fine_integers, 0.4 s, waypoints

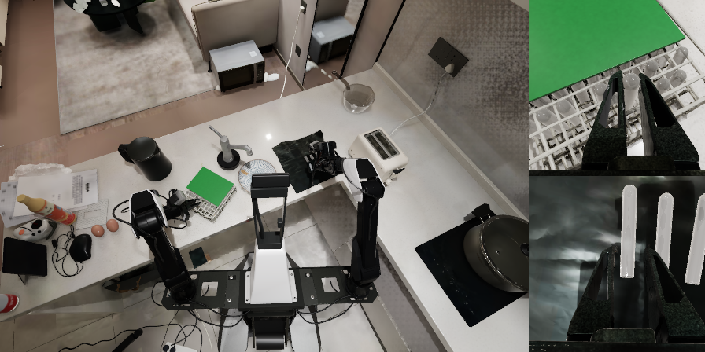R 489 -216 33, 53 23 -81, 40 -92 0, 20. L 277 288 101, 48 -76 -43, -85 -53 0, 10. Camera -96 26 1042, 46 -1 -89, -2 -100 0
48946,-21591,3287,-28199,-5806,-9005,1964,27702,28777,10139,20037,-11083,12748,1032

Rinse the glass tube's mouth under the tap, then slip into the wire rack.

48888,-21587,1913,-28175,-5924,-8878,2226,27636,28744,9414,19878,-11196,12631,0
